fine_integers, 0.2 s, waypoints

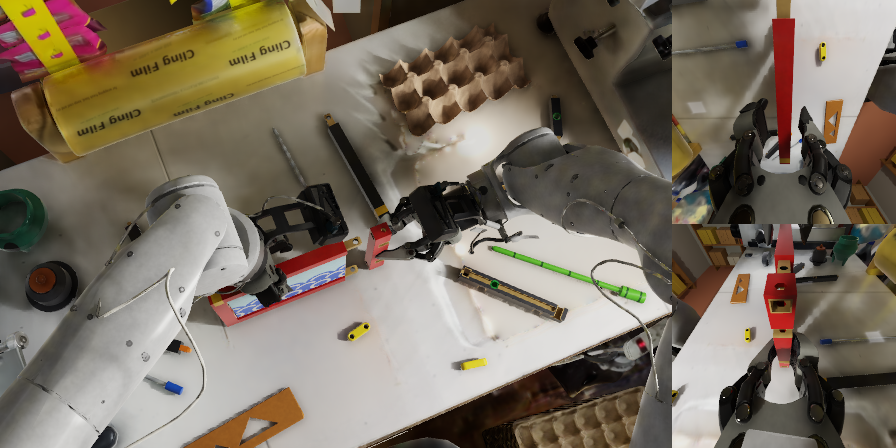R 434 -159 82, 1 97 -26, 100 0 1, 19. L 436 -15 154, 0 -26 -97, -100 1 0, 39. Camera 200 2 1063, 28 -12 -95, -39 -92 0
43371,-15935,8151,-14018,-14010,-10810,1924,43601,-1517,15416,20672,-20920,2744,3944

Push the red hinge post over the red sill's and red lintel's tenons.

43370,-15936,8148,-14010,-14026,-10820,380,43562,-1541,15071,20675,-20911,2702,312
